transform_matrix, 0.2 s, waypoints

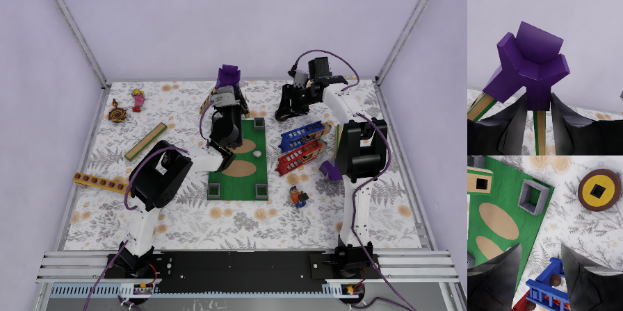R 499 -148 100, 34 60 -73, 34 -80 -50, 44. L 497 23 233, 95 4 31, -5 -96 26, 25. Camera -169 11 944, 51 1 -86, 1 -100 -1
right matrix: 0.879 0.336 0.338 0.499 0.076 -0.799 0.597 -0.148 0.470 -0.499 -0.728 0.100; gripper: 0.044
left matrix: -0.306 -0.046 0.951 0.497 0.264 -0.964 0.038 0.023 0.915 0.263 0.307 0.233; gripper: 0.025

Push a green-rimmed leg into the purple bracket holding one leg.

right matrix: 0.835 0.372 0.406 0.520 0.074 -0.806 0.587 -0.154 0.546 -0.460 -0.700 0.103; gripper: 0.045
left matrix: -0.270 -0.043 0.962 0.498 0.322 -0.946 0.048 -0.004 0.907 0.322 0.269 0.217; gripper: 0.000
